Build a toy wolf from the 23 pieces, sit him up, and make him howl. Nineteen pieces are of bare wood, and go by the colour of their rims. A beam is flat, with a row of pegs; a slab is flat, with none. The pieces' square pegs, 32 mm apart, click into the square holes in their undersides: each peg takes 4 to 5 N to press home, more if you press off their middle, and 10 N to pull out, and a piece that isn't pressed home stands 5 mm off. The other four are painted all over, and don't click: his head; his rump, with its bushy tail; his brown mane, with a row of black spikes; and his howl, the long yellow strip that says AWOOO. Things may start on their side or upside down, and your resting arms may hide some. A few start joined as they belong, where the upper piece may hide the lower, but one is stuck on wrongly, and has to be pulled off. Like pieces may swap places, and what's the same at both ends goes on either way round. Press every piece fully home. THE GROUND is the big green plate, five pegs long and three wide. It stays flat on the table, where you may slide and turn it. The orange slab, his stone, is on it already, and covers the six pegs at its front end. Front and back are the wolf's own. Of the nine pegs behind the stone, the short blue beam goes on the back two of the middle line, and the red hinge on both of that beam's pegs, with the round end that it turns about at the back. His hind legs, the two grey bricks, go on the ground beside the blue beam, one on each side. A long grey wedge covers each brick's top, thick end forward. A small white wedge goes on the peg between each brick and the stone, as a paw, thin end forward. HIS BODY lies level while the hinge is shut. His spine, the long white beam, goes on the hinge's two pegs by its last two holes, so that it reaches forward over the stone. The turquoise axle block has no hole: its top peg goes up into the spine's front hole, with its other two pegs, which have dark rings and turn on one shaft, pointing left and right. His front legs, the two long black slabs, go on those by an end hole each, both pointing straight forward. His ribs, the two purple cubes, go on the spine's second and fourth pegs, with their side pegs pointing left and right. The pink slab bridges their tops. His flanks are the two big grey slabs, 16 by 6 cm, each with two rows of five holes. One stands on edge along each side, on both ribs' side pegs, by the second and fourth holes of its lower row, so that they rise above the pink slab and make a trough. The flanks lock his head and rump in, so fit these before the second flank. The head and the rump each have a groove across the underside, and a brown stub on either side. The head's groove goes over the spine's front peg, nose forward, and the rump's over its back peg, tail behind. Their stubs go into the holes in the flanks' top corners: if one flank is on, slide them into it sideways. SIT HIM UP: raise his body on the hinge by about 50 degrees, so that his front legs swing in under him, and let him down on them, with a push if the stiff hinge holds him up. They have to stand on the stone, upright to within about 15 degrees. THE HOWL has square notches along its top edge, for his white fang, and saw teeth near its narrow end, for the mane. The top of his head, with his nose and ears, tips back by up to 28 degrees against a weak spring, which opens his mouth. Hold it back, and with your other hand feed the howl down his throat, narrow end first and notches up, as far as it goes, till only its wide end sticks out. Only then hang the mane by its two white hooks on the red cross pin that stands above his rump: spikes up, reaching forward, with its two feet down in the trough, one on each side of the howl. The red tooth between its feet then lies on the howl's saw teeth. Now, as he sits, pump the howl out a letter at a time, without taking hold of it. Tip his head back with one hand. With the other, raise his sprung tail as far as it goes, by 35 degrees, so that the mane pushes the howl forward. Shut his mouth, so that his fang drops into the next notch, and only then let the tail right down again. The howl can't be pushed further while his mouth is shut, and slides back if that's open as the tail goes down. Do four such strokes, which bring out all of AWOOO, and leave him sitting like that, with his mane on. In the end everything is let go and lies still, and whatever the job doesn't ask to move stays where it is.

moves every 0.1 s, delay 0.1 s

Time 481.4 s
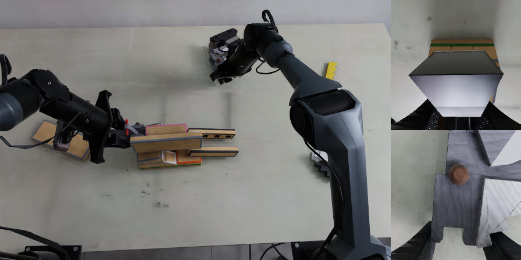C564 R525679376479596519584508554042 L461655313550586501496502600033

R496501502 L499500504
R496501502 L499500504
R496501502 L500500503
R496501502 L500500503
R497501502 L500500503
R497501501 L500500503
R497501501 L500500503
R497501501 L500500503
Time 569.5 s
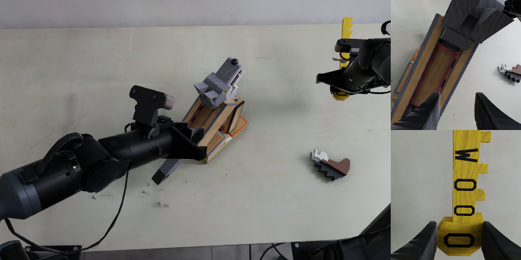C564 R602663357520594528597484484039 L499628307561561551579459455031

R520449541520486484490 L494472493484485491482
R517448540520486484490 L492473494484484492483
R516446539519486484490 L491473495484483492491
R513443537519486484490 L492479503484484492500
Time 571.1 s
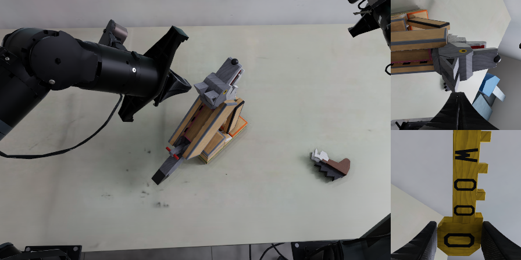C564 R610617391528539588563424514039 L496602316565569532554429545000

R484436510517486482490 L510495517482498484500
R483440507516487484490 L515513514488499489500
R484445504514489485490 L519527511494500494500
R486449502513491487490 L520535510
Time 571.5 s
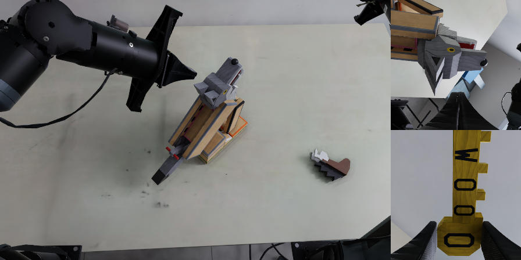C564 R605605394518525595545412514039 L498602320573564523542431559000

R483447501514490487490 L515526509
R480444499515488486490 L508514507
R476442497516486484490 L504505506
R474443495516486482490 L503502505
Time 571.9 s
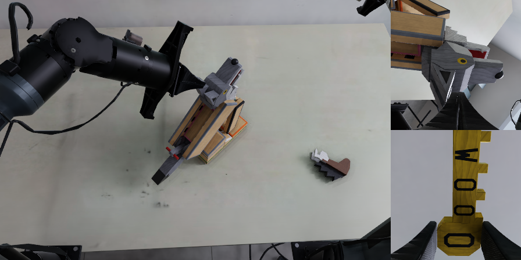C564 R600596395509514599531406511039 L502609321574564522542431559000

R473445493515486482490 L503502505
R472447492515486482490 L503503505
R472450489514486482490 L503502504
R471452487514486481490 L503502505
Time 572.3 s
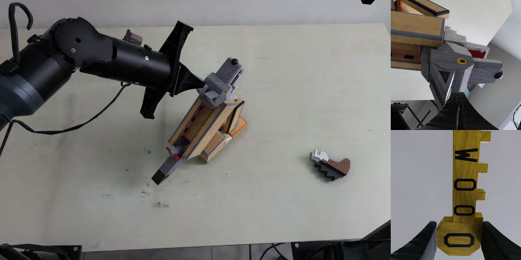C564 R591587395494503600511401504039 L502609321574563522541431559000

R470455485514486482490 L503503505
R470457484514486482490 L503503504
R470460482513486482490 L503502505
R470462480513486482490 L503503505
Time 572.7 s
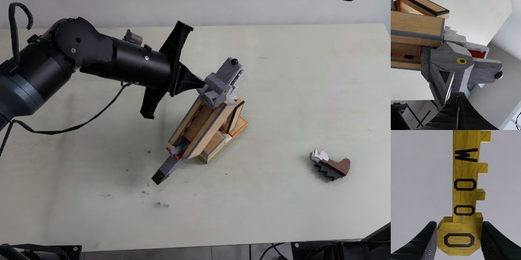C564 R582580392477496597491401494039 L502609321574563522541431559000

R470465478513485482490 L502503505
R470467477513485482490 L502503504
R471470476512486482490 L503503504
R471472474512486482490 L502503505
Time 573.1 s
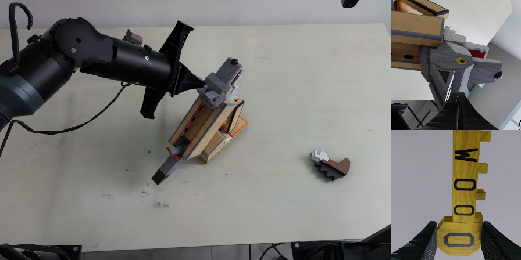C564 R572575387459494591473405482039 L502609321574563522541431559000

R472475473512486482490 L502502505
R473478472511485482490 L502502505
R474481471511485482490 L502503505
R476484471510486483490 L503503505
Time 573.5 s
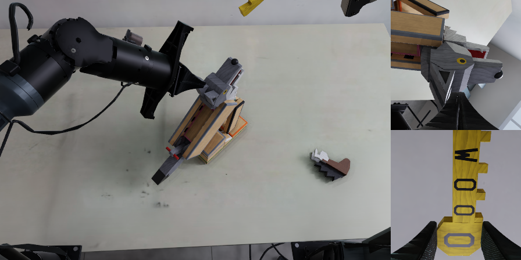C564 R563574380443498582460414469039 L502609321574563522541431559000

R483483477509490488490 L503502505
R487485481508494492490 L502502505
R490487484507496495490 L502502505
R491489485506497496490 L502503505
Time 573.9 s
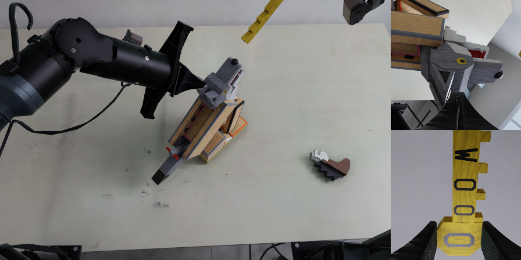C564 R557574374433502574453422459039 L502609321574563522541431559000

R491492487504497498490 L503502504
R492492489504498498490 L502502505
R493491490504498498490 L502503505
R492490490504498498490 L502502505
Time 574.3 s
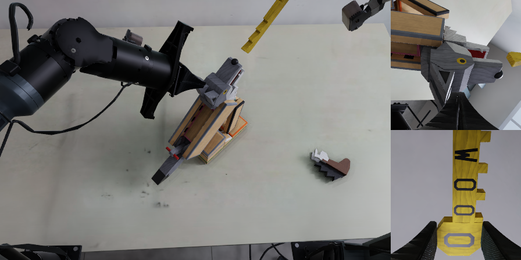C564 R556576371431503573450425457039 L502609321574563522541431559000

R491490489504498499490 L503502504
R491490490504498499490 L503503504
R492489492503498500490 L502503505
R494487494503498501490 L502502505
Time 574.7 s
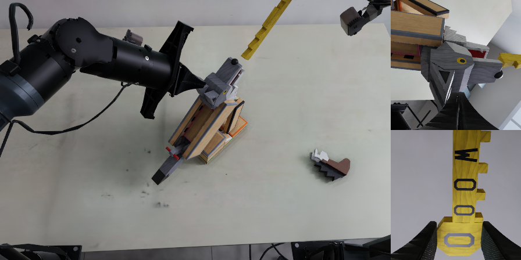C564 R555577369431504572450426456039 L502609321574563522541431559000

R495486495503499501490 L502502505
R495486495503499501490 L502502505
R496486496503499501490 L502503505
R496486496503499501490 L502503505
R496486496503499501490 L502502504
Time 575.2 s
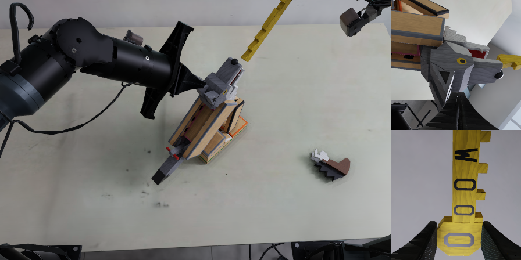C564 R554577369430505571450426455039 L502609322574563522541431559000

R496486496503500501490 L502502504
R496485496503500501490 L502502504
R497487497503500501490 L502502504
R497488498 L501502504
R498488498 L502502504
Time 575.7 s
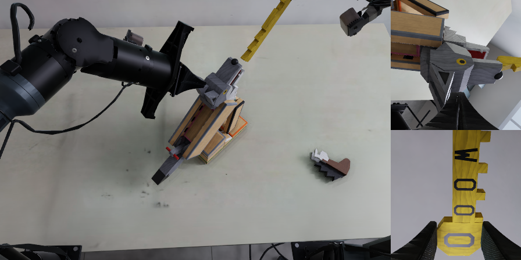C564 R554576368430504571450426455039 L502609322574563522541431559000

R498488498 L502502503
R498489498 L501502504
R498489498 L502502504
R498489498 L502502503
R498489498 L501502503
R498489498 L501501504
R498490498 L502502503
R499491499 L502502503
R499493500 L501502503
R500495500 L501502503
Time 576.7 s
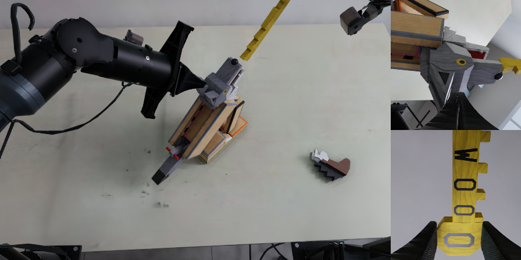C564 R553575368429503571450427454039 L502609322574563522541431559000

R500495500 L501502503
R500495500 L502501503
R500495500 L502502503
R500494499 L507505506
R500493497502501501490 L512509508501499500500
R500494497 L511507506
R500496498 L503505503
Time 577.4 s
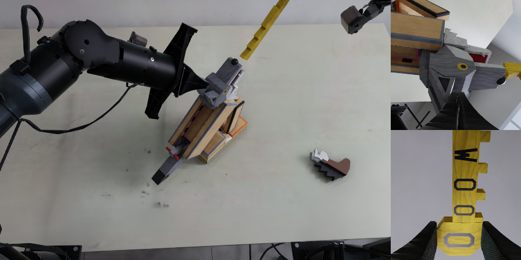C564 R553573367429502571450428452039 L505612323574563522541431560000

L495504499
R500503501 L495504499
R500503501 L495502497
R501503501 L494501496
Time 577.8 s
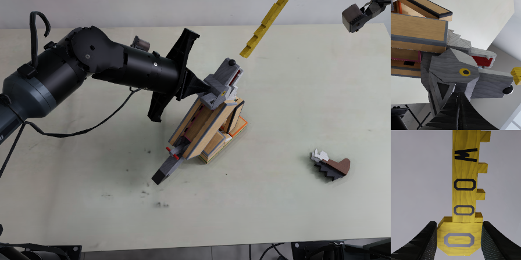C564 R553572366429501571450428452039 L504614322574563522541431559000

R501503501 L493503495
R501503501 L493504495
R501503501 L493505496
R501503501 L493506496
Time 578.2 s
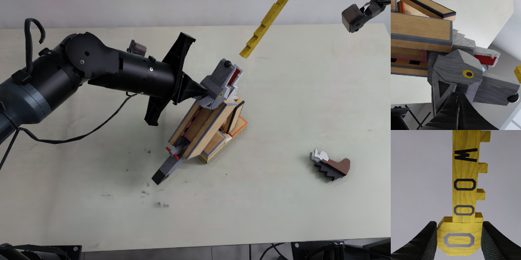C564 R553572366429501571451428452039 L503614321574563523541430559000

R501503501 L495505497
R501502501 L496504499
L497503500
L498502500
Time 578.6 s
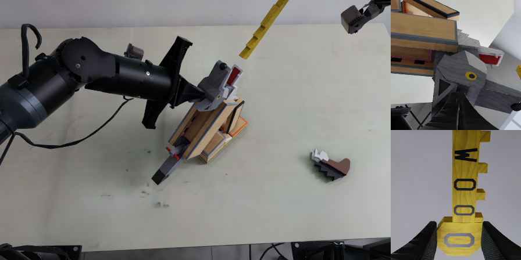C564 R553573366429501571451427452039 L502615320575562523541430559000

L498502500
L498502500
L498502500
L498502500
L498502500
L498502500
L499501501
hold
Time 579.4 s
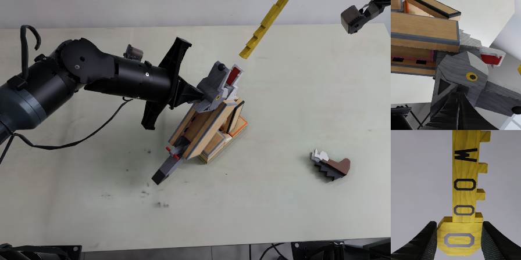C564 R553573367430501571450427452039 L502615319575563523541430559000

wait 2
R496503496
R492508492501501499490
R489511490
R488511490
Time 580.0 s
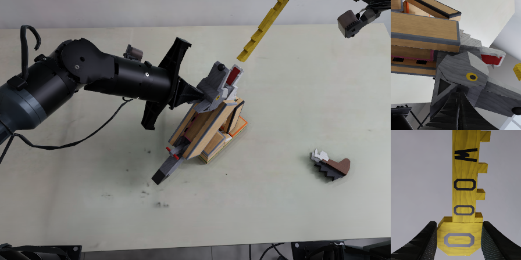C564 R552575365430502572450427453039 L502615319575563523541430559000

R489512490
R490513490
R490513491
R490513491
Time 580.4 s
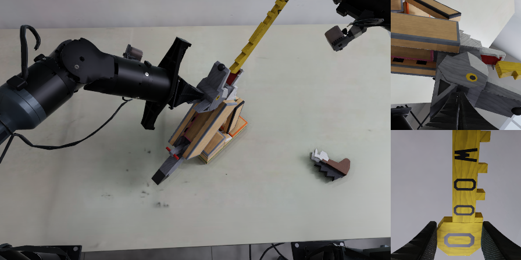C564 R548579361430502572449428453039 L501615320574563523541430559000

R491512492
R492511492
R493509494
R495504496
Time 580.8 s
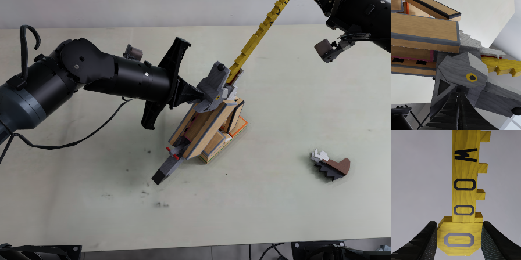C564 R546584359431502572449428453039 L501615320574563523541430559000

R495504496
R495504496
R495506495
R495506495
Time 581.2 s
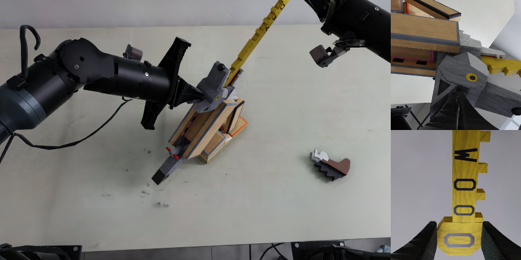C564 R544586358431502572449428453039 L501615320574563523541430559000

R496505496
R496503498
R496502499
R497501499
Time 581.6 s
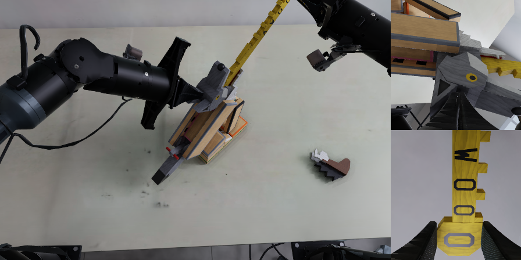C564 R543587357431501572449428453039 L501615320574563523540430559000

R498501500
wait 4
R497503498
R496505497
R495506496
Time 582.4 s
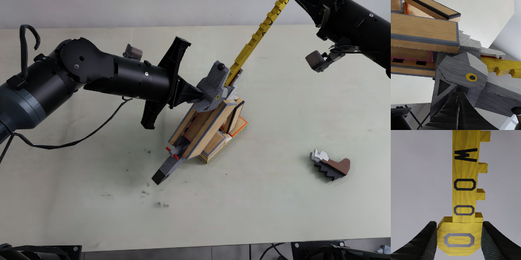C564 R543587356431502572449428453039 L501615320574563523540430559000

R496506495
R497503496
R497503496
R497504496
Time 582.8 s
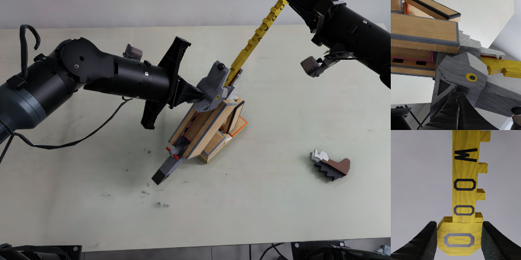C564 R541589355431502572449428453039 L501615320574563523540430559000

R496505496
R496506495
R497503496
R497503496
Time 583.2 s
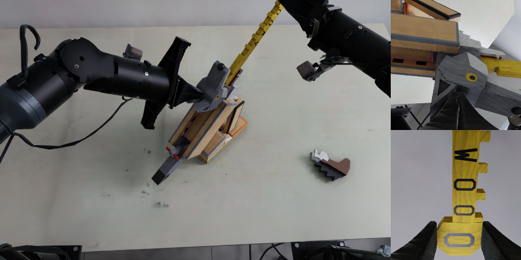C564 R540591354431502572449428453039 L501615320574563523540430559000

R497504496
R496505495
R495506495
R497503497
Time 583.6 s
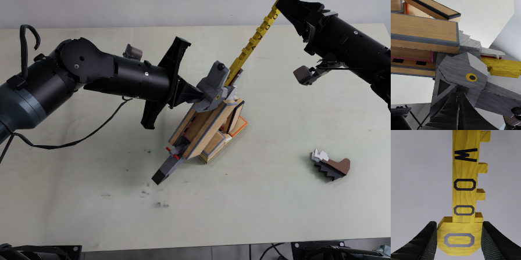C564 R539593353431502572449428453039 L501615320574563523540430559000

R497503497
R497504496
R496506495
R495506495
